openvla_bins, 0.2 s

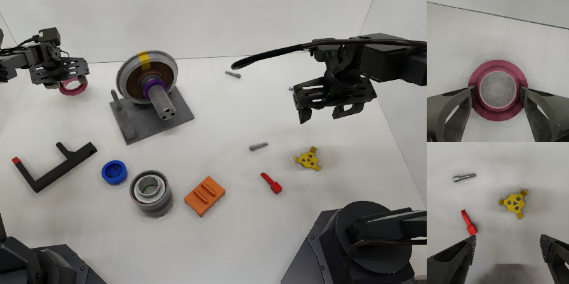R 226 -54 651, -2 41 91, 99 -12 7, 67. L -432 -180 931, -11 15 98, 97 -22 14, 57. Camera 715, -1 -56 -83

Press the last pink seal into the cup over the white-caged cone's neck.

128 128 128 128 128 128 255 128 128 128 128 128 128 62
